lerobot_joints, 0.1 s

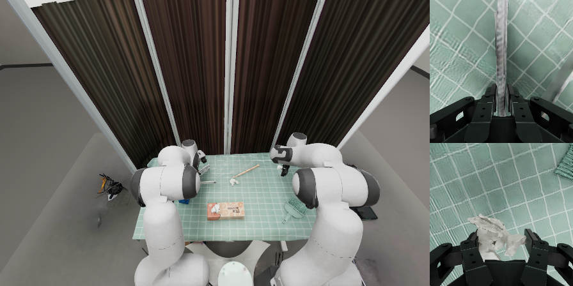R joints 4 20 -13 -121 7 140 52, 573 -336 113, 0 0 -100, -94 34 0, 55. L joints 3 25 -2 -122 1 146 6, 574 257 66, 0 -1 -100, -78 -63 1, 13. Camera -71 78 1086, 68 3 -73, 2 -100 -3
{"right_j1.pos": 4.2, "right_j2.pos": 20.4, "right_j3.pos": -13.0, "right_j4.pos": -120.7, "right_j5.pos": 6.9, "right_j6.pos": 140.4, "right_j7.pos": 51.6, "right_grip.pos": 64, "left_j1.pos": 2.6, "left_j2.pos": 24.5, "left_j3.pos": -1.9, "left_j4.pos": -122.0, "left_j5.pos": 0.7, "left_j6.pos": 146.4, "left_j7.pos": 6.3, "left_grip.pos": 15}

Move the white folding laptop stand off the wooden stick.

{"right_j1.pos": 4.2, "right_j2.pos": 20.4, "right_j3.pos": -13.0, "right_j4.pos": -120.7, "right_j5.pos": 7.0, "right_j6.pos": 140.4, "right_j7.pos": 51.5, "right_grip.pos": 64, "left_j1.pos": 2.2, "left_j2.pos": 27.2, "left_j3.pos": -1.9, "left_j4.pos": -121.4, "left_j5.pos": 0.8, "left_j6.pos": 148.6, "left_j7.pos": 6.2, "left_grip.pos": 0}
